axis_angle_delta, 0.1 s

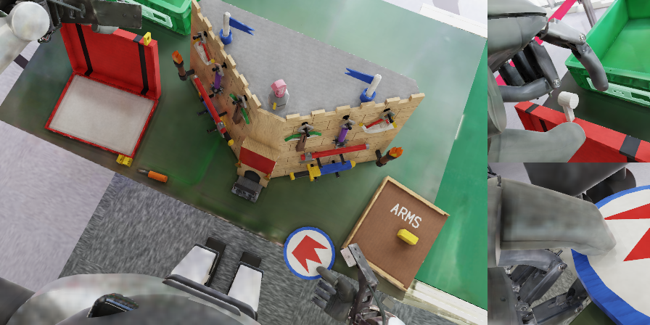R 212 -219 3, 0 99 13, 0 13 -99, 6, tips 97 107 119, 77 134 114, 44 105 59, 26 112 67, 5 111 69. L 551 406 259, -1 -22 -97, -100 -9 3, 38, tips 47 -97 137, 37 -165 131, 12 -108 69, -7 -113 76, -29 -111 74. Camera 183 -33 974, 22 9 -97, 36 -93 0

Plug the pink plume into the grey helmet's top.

right position: 0.1 -0.4 -0.1; rotation: -0.05 -0.04 1.00 2.7; gripper: 0.0; thumb: 0.0 -0.1 0.0; ring: 0.0 0.0 0.0
left position: 1.2 4.3 -1.7; rotation: 0.88 -0.08 0.47 8.6; gripper: 4.2; thumb: 0.0 -0.1 0.0; index: 0.0 0.0 0.0; little: 0.0 0.0 0.0
